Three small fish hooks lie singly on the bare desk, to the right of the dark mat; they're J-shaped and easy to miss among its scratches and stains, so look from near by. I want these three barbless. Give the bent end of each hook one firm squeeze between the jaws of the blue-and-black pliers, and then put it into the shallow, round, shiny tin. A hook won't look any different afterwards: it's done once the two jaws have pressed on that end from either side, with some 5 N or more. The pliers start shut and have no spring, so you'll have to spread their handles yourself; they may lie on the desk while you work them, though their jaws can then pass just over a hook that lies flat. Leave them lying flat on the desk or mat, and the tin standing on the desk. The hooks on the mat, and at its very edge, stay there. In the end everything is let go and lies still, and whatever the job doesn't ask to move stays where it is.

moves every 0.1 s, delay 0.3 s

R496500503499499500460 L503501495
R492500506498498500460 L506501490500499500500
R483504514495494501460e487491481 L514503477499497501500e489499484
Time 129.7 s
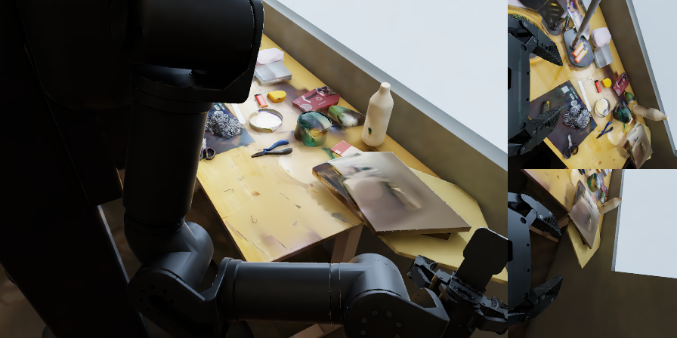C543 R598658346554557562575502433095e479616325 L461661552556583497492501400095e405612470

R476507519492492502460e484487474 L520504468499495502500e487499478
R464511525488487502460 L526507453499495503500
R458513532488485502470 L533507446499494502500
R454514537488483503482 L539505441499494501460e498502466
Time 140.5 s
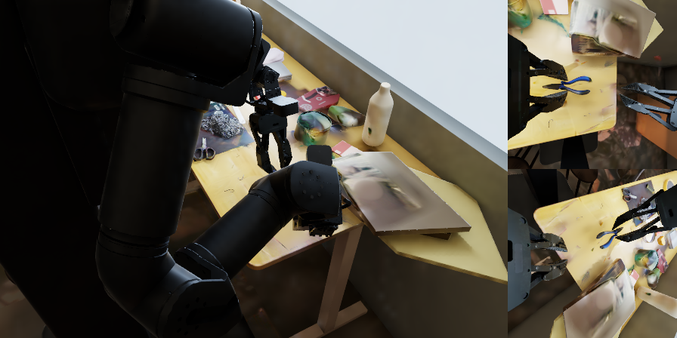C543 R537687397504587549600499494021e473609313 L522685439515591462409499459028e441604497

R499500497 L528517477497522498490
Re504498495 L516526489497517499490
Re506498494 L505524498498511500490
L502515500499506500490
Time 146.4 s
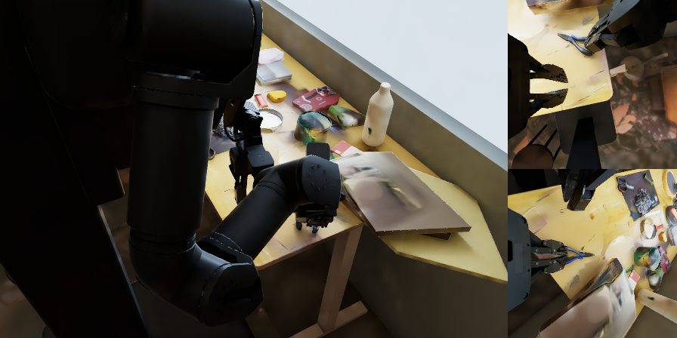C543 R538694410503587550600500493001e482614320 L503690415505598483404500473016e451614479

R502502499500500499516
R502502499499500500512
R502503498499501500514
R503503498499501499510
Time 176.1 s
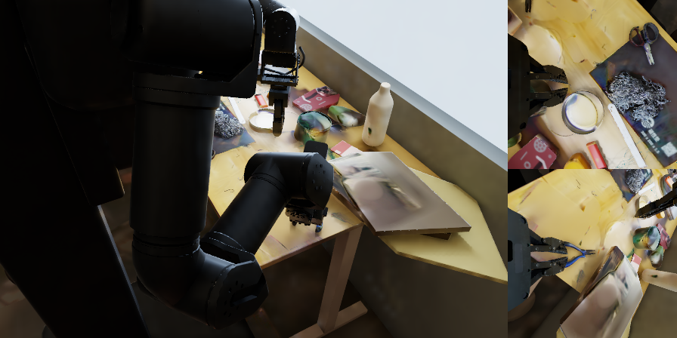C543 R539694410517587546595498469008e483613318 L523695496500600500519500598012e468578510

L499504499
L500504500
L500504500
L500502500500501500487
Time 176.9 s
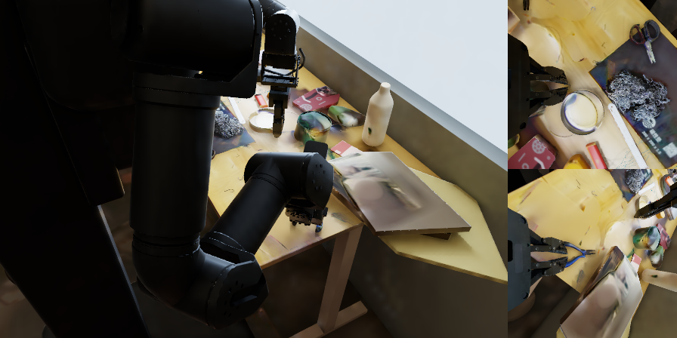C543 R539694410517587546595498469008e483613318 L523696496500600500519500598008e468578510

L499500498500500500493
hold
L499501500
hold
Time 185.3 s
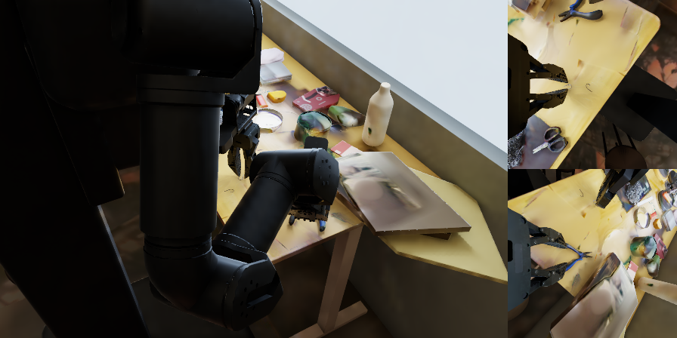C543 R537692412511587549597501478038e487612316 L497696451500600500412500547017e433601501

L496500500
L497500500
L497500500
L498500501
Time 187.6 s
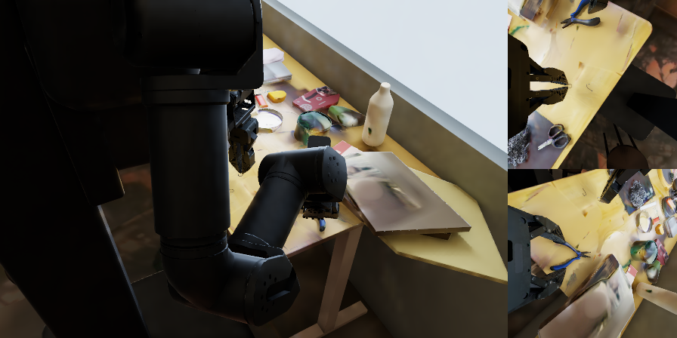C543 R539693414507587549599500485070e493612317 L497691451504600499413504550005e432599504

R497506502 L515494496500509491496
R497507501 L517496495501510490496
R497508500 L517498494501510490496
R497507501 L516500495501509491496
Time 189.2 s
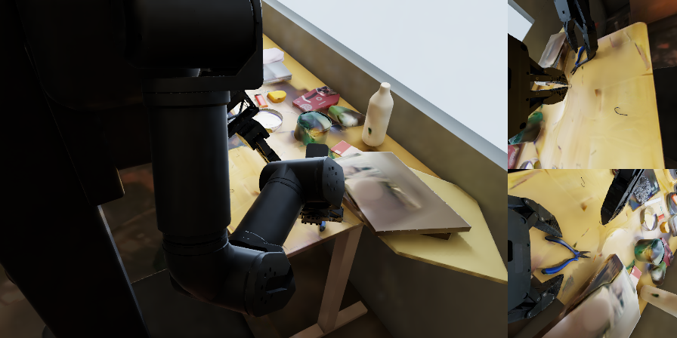C543 R539700417508587549599500485091e493614320 L524685442556582492463533587005e433597505

L516501494505507490496
L516501493505507490496
L516502494505507490496
L516503493505507490496
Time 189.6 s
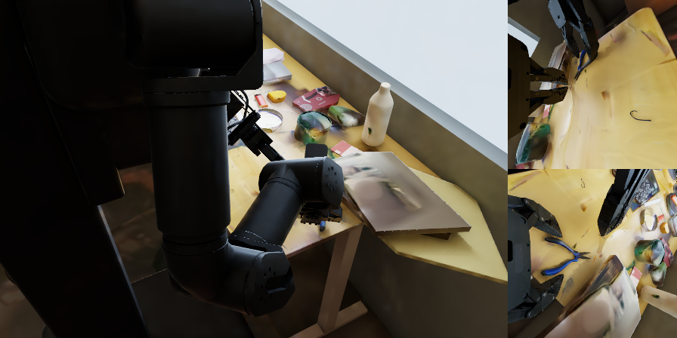C543 R539701417507587550599500485091e493614321 L531685440567574491477532592005e434600503

L515506494505506491496
L514508494505506491496
L511509495505505492496
L507510496504503494496
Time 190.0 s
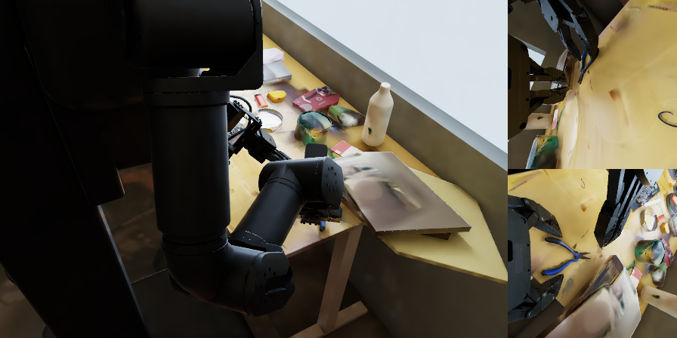C543 R539701417507587550599500485091e493614321 L538685438576564489491527596005e436603500

L504507496503502496496
L501505497502502497496
L500503497
L499503498
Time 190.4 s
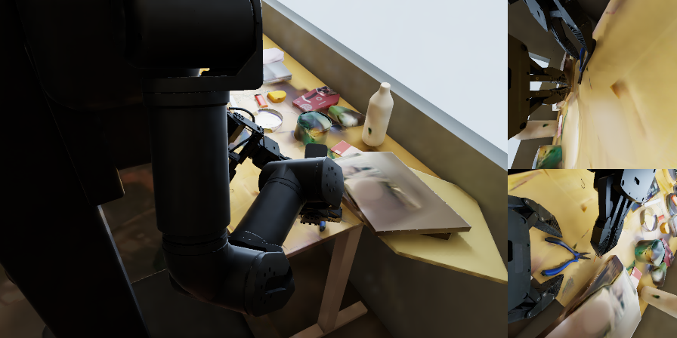C543 R539701417507587550599500485091e492614321 L543688437582556488500521598005e438606496

L500501497
L500500498
L499500498
L499500498
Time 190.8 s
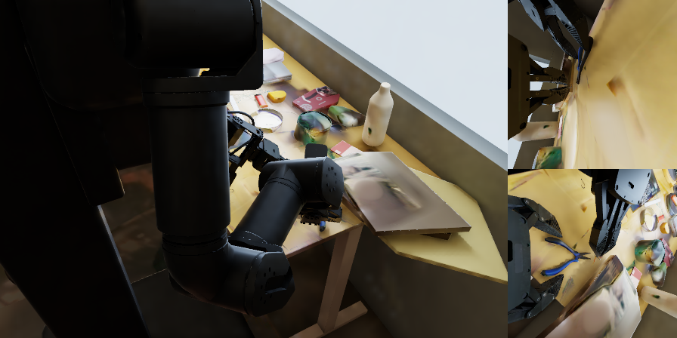C543 R539701417507587550599500485091e492614321 L543689436583554488501520598005e438606495

L500500498
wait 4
L500501498
L499502497
L499503497
L499503499
L500502499
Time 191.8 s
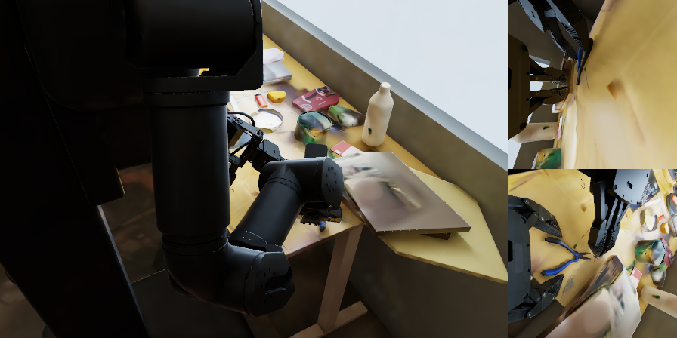C543 R539701417507587550599500485091e492614321 L543689435583554488502520598005e439607495

L500502498
L500502497
L499502499
L499503500
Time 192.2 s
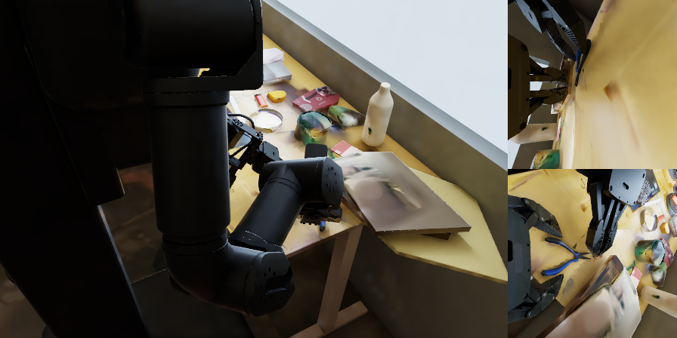C543 R539701417507587550599500485091e492614321 L543690434583554487502520598005e439607494

L500504501
L500504501
L500503501
L500502500
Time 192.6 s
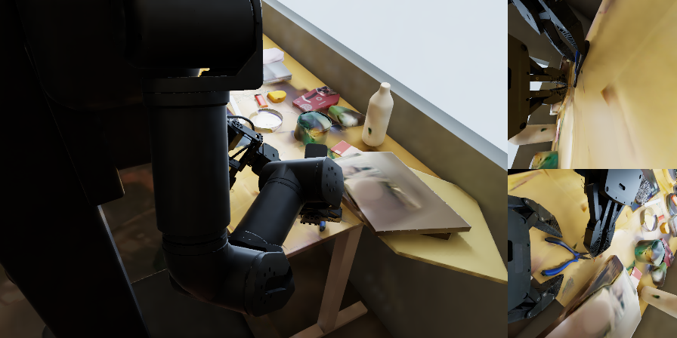C543 R539701417507587550599500485091e492614321 L543690434583554488502520598005e439608493

L500502500
L500502500
L500502501
L500502501
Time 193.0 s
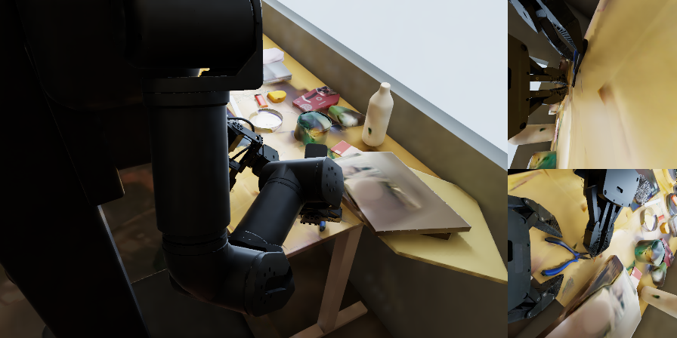C543 R539701417507587550599500485091e492614321 L543692434583554488502520598005e439608493

hold
L500502500
hold
L500502500
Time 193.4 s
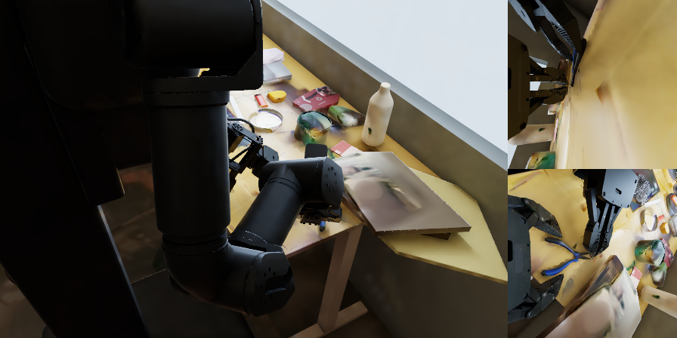C543 R539701417507587550599500485091e492614321 L543692434583554488502520598005e439609492

L499502501
L500500500
hold
hold
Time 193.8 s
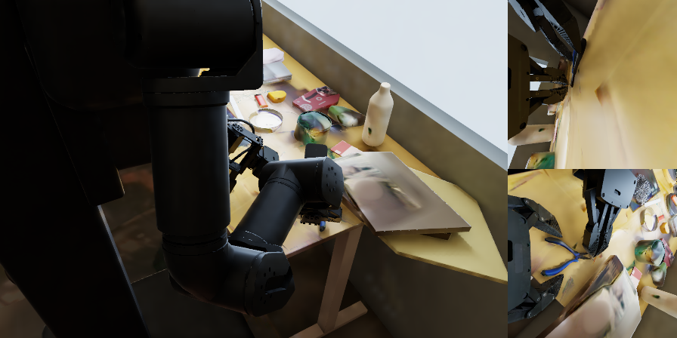C543 R539701417507587550599500485091e492614321 L543692433583554488502520598005e439609492

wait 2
R500500500500500500494
R500499499500500500494
R500497498500500500494
R500495497500500500488
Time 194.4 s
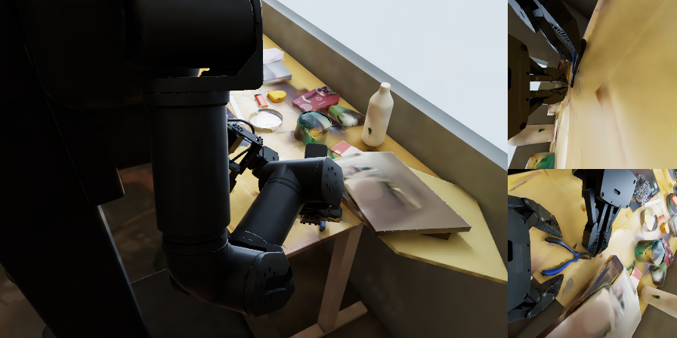C543 R539701417507587550599500485091e492614321 L543692433583554487502520598005e439609492

R501495496500500500488
R501495496500500500488
R500496496499500500488
R501497496499500500488
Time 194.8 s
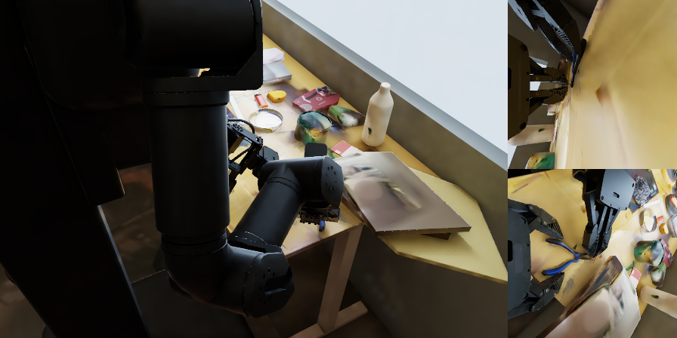C543 R538700417507586550599501485081e492614320 L543692433583554488502520598005e439609492

R502497497500500500488
R502498497500500500488
R502499497500500499488
R502499498500500499488
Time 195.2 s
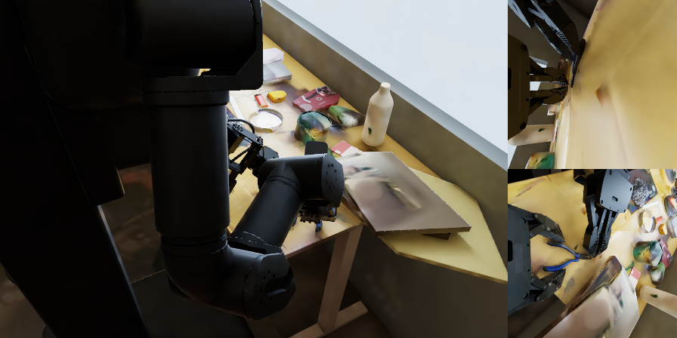C543 R538698416506587550599501485070e492613319 L543692433583554488502520598005e439609492

R502499498499500499488
R502499499499500500494
R502500499500500500494
R503500499500501499494
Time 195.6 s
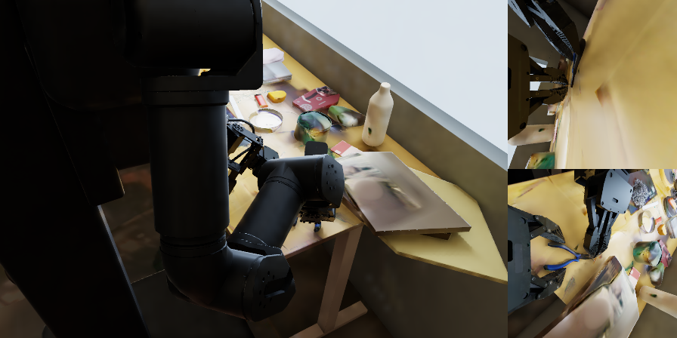C543 R538698415506587550599501486066e492613318 L543692433583554488502520598005e439609492

R502500499500501499504
R502500499
R502500499
R502500499
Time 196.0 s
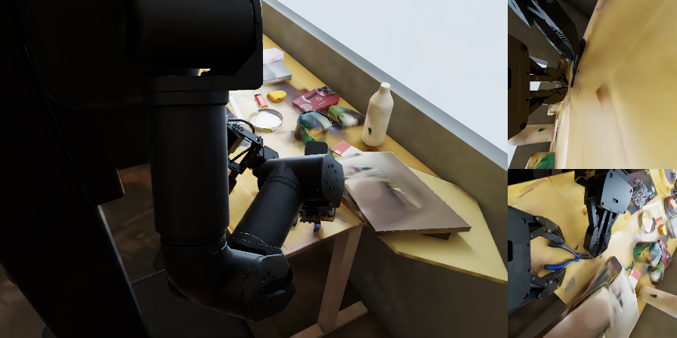C543 R538698415506587550599501486065e492613318 L543692433583554488502520598005e439609492

R502500499
R502500499
R502500499
R502500499
R502500500500502500514
R501501502500504500512
R499500503500503500509
R493498506
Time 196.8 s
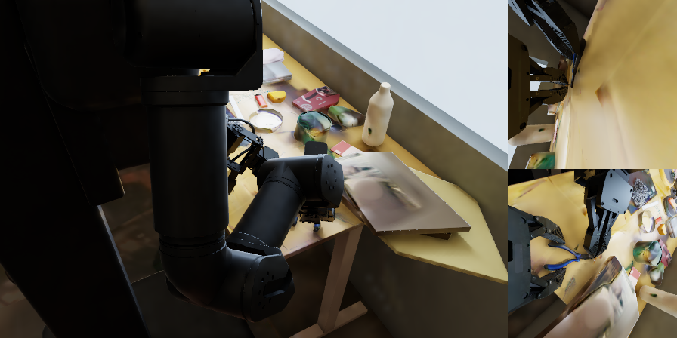C543 R538698415507587549599501485066e492613319 L543692433583554488502520598005e439609492

R493492505 L500498502
R493486505 L501497503
R494484500501499501482 L501492507
R495485495501499501482 L501486510
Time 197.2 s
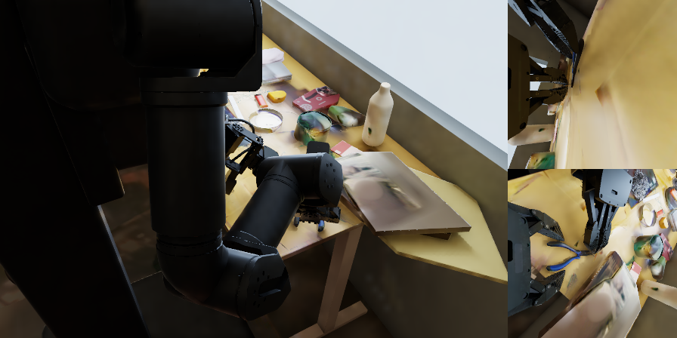C543 R540697415510587548598499480076e491614319 L543692434583554488502520598005e439609492

R494489493501499502467 L499481515
R492493494501499502476 L497478516
R492497495500499502466 L495480519
R491500496500499502476 L494482521
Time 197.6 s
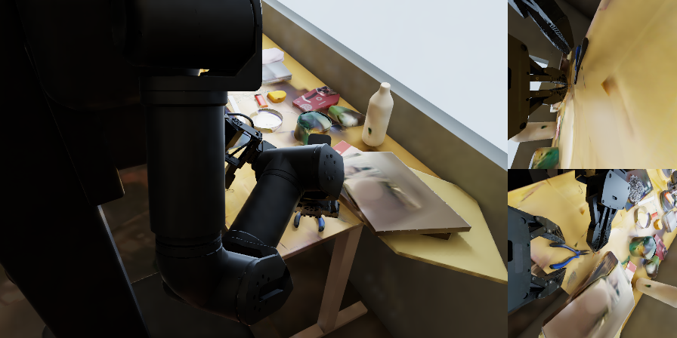C543 R540692413510587549598499481061e491613317 L542689437583555488501520598005e438606496

R492501499501499501471 L493486523500500501496
R492503501501499501481 L493489523
R493506502501499502488 L493492524
R494508502 L492495525500500501496
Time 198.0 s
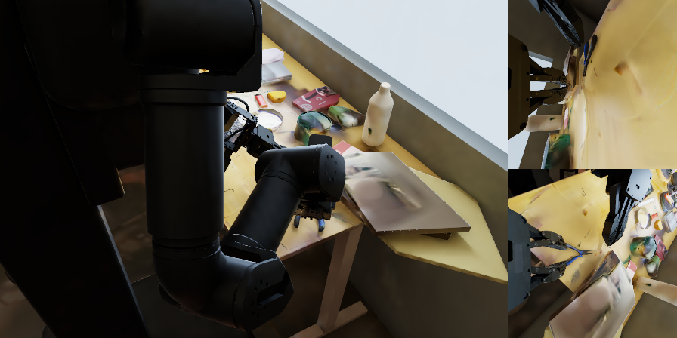C543 R540690411510587548598499481025e490612315 L539683445583555488501520598005e434600503

R493507502 L491497525
R493506503 L492496525500501501496
R493505504 L491497525
R492504503 L492496526500500501496e487488507
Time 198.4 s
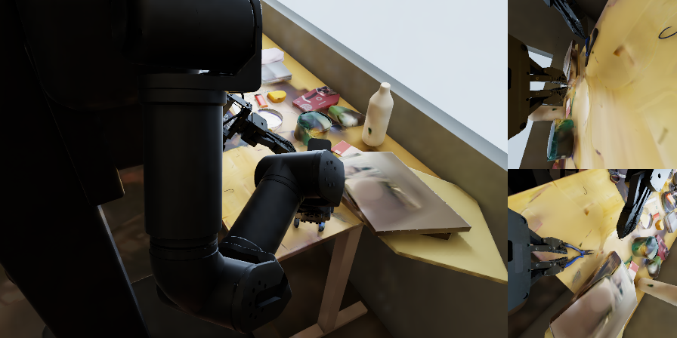C543 R539692410510587548598499481008e490611314 L534682455581557488501519598005e429594508

R492502504 L492497525
R492501504 L491498525500500501496
R493501504 L490499525501500502496
R493500504 L491499526501500502496
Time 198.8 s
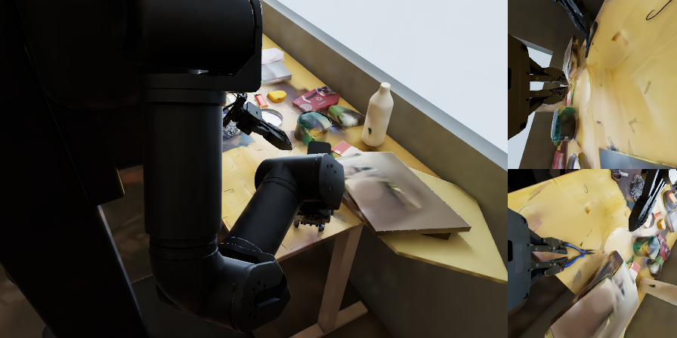C543 R540694410510587548598499481008e490611315 L530681466580559488501519598005e424588512

R493500504 L492497525500500502496
R494500504 L492498526
R496500503 L492497526501500501496
R498500501 L491498526501500502496
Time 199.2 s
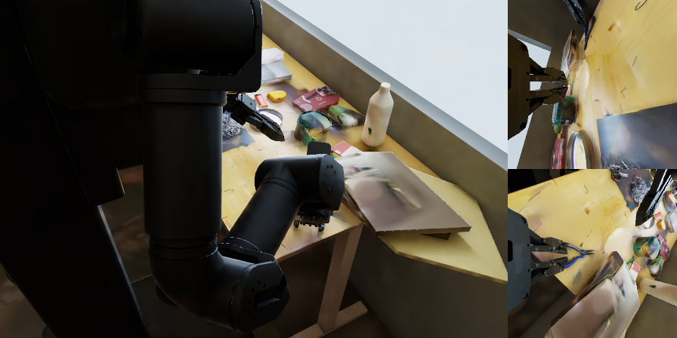C543 R539694410510587549598500481008e490611315 L526681476578561488500519598005e421583515

L492498527501500502496
L492498527501500502496
L491498526500500503496
L491498527500500503496
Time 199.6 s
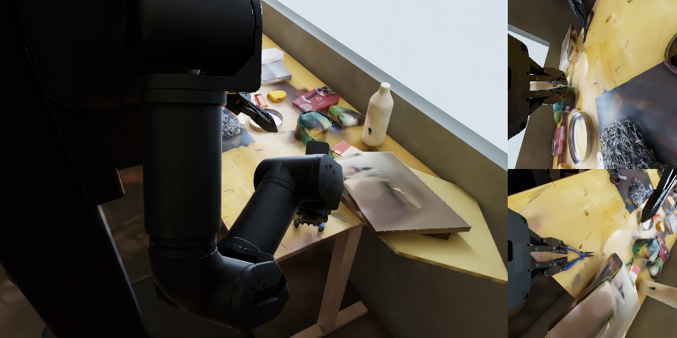C543 R538694411509587549598501481008e489612315 L521681487576564489499518598005e418577517

L493498527501500502496
L492500527501500502496
L492504525501500503496
L492507525501500503496
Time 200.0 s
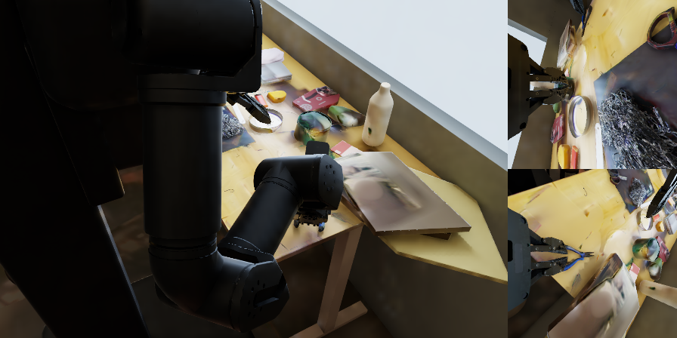C543 R538694411509587549598501482008e489612315 L517682497573568489499518598005e416572518

L494511522501500502496
L494515521501500503496
L497515513
L499513510500500502496
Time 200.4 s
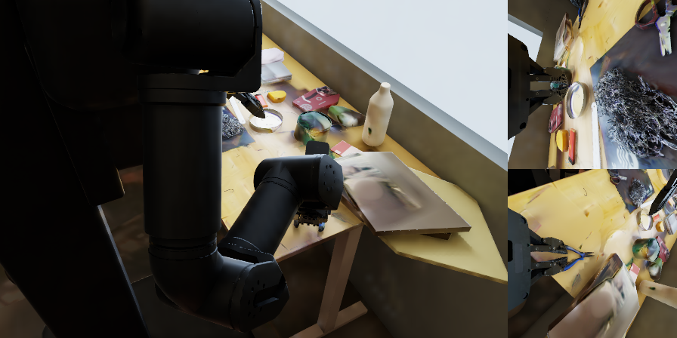C543 R538694411509587549598501482008e489612315 L513684507570571490498517599005e415570519

L500509505
L501505502e499506497
L502501500500500500514e498505497
L501501498499500500511
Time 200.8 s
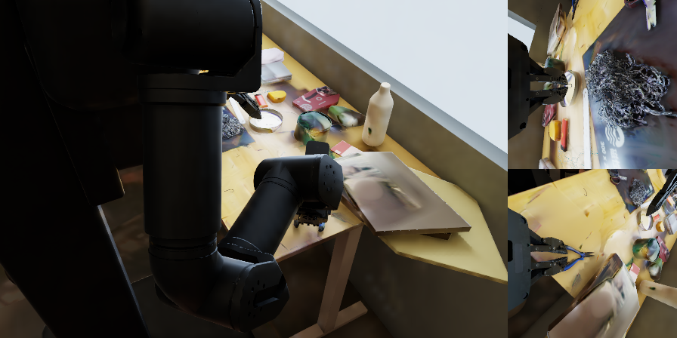C543 R538694411509587549598501482008e489612315 L510690514567574490497516599005e416572518

L502499497499501499509
L502499497
L502499497
L502499498
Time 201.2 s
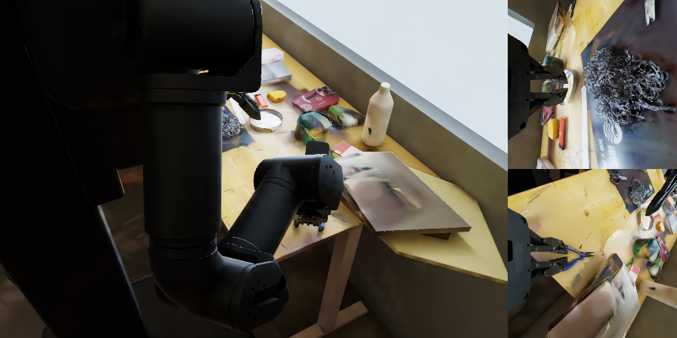C543 R538694411509587549598501482008e489612315 L510691515566574490496516599013e416574518

L503499498
L502499498
hold
hold
hold
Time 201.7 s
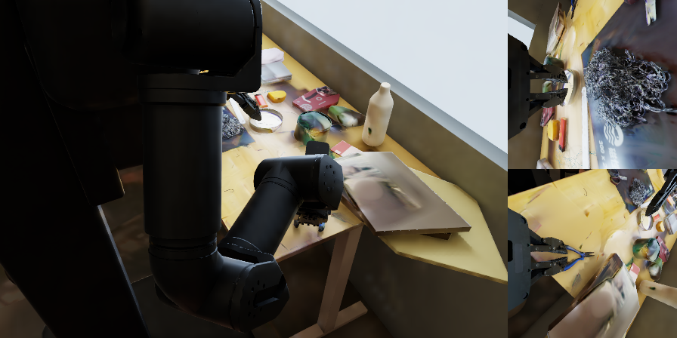C543 R538694411509587549598501482008e490611315 L511691514567574490497516599014e416574518

R503500500500494500500 L500495499
R506500499500487500500 L500490498500500501500
R508500498499491499512 L496485488501499505500
R507500499499498499512 L494481476501499508500
R501500502500500500517 L491484457501499511500
R500501502500500500512 L489489448501499513500
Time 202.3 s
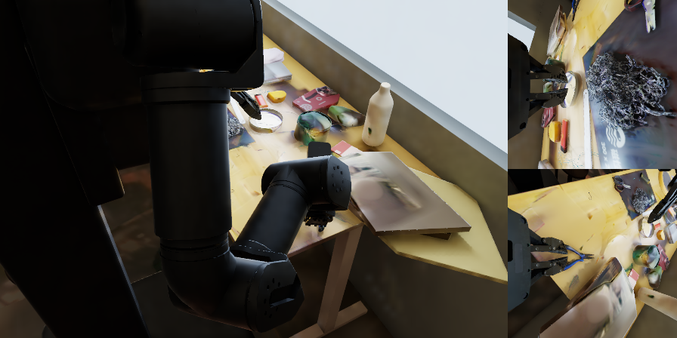C543 R539694411503587550600501491009e494610313 L510689512565575490497516599014e415572518

R501502502500500499515 L488494437500500514500
R503502501500500499511 L488496437501500515500
R504502500500500499512 L489497434500500515500
R504502500499501499508 L490497436501500514500
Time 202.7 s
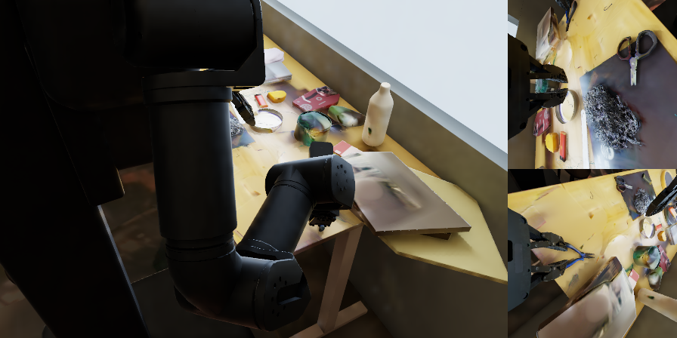C543 R539694411502587550600501493026e496610313 L504685495551586494491513599014e415568519

R505501499499501499505 L489498436501500514500
R505501499 L487498435500500515500e527543480
R505497498 L486501438501500515500e527546474
R505494498 L487504439500499514500
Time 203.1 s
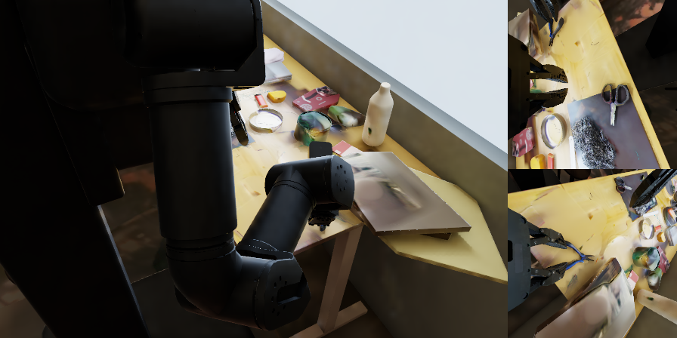C543 R538695411502586550600502493037e496610313 L498684470530595497487507599015e423579517

R504492499 L488512451500499512500
R502492501 L490518463501499510500
R502495501 L492516478501499507500
R502498501 L495511486500500504500
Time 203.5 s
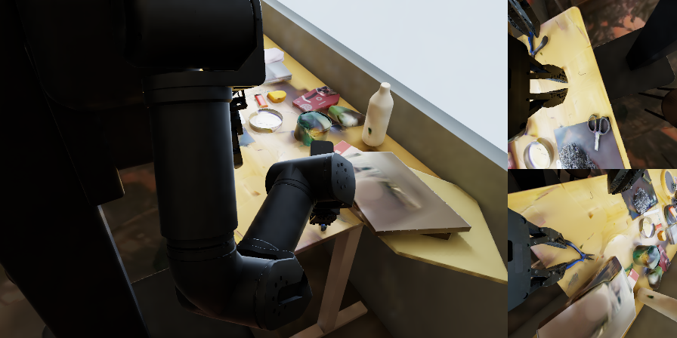C543 R539693411503587550600501492038e496610313 L493685447509600499484503599015e434595508

R502499501 L496506496
R502499501 L497503498
L498501501
L498501500
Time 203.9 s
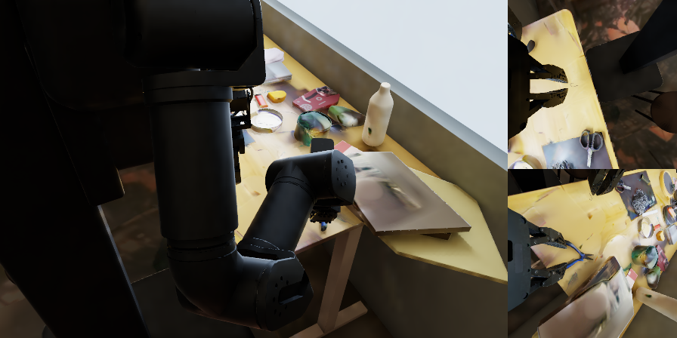C543 R539692411503587550600501492039e496610313 L491690438501600500483500599015e440602501

L498501500
L498501501
hold
hold
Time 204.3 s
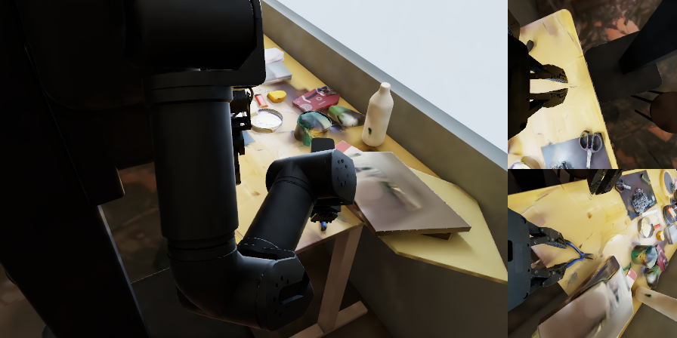C543 R540692411503587550600501492039e496610313 L491691438501600500483500599015e440602500

L497501500
L496502500
L494504500
L492506499
L491507498
L491507497
L495506498
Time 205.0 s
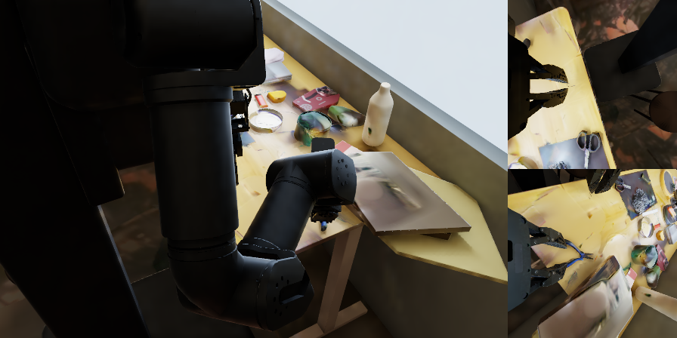C543 R540692411503587550600501492039e496610313 L489692438501600500483500599015e439602500

L497505500
L500502501
hold
hold
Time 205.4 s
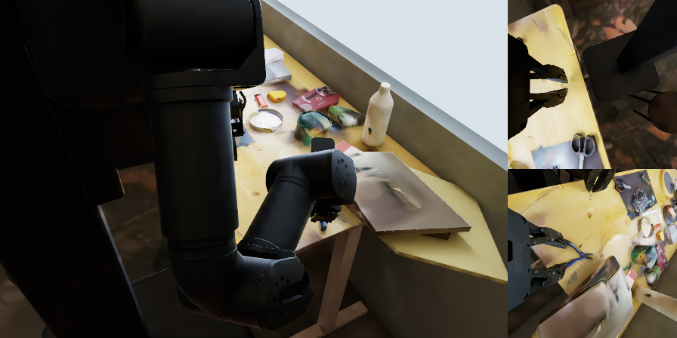C543 R540692411503587550600501492039e496610313 L486694437500600500483500599015e438603500

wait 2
L500502500
L501504500
L500504500
L500503499
L500503499
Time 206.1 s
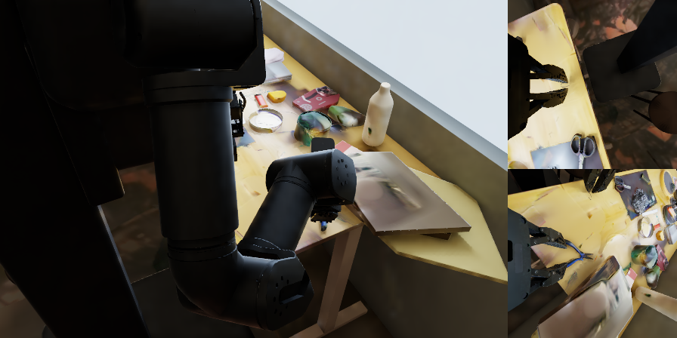C543 R540692411503587550600501492039e496610313 L486695437501600500483500599015e437603500

L500503499
L500502499
L500501499500500500484
L500501499500500500484
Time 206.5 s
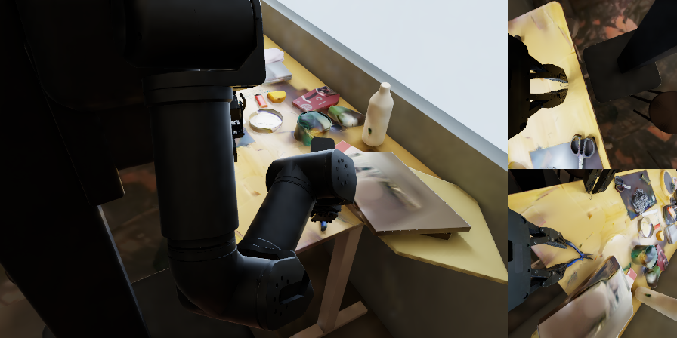C543 R540692411503587550600501492039e496610313 L486696437501600500483500599016e438603500

L500500499499500500489
L499499499500500500494
L499499499500500500494
L499499499500500501494
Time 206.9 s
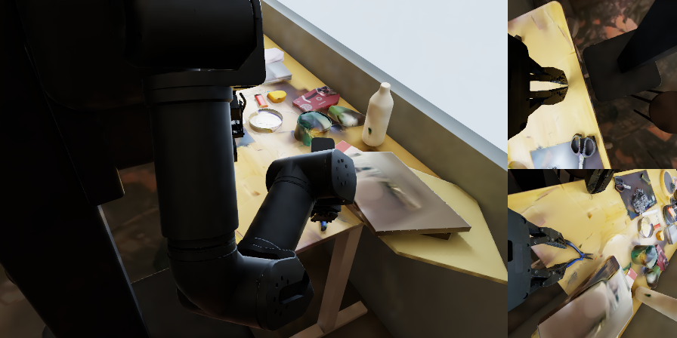C543 R540692411503587550600501492039e496610313 L486696438501600500483500599006e437603500

hold
L501501500
L502503500
L502503500
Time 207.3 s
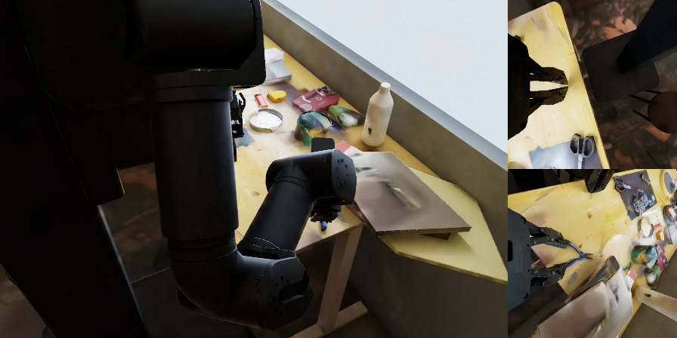C543 R540692411503587550600501492039e496610313 L486696437500600500483500599006e437603500

L500500500
hold
L500499500
hold
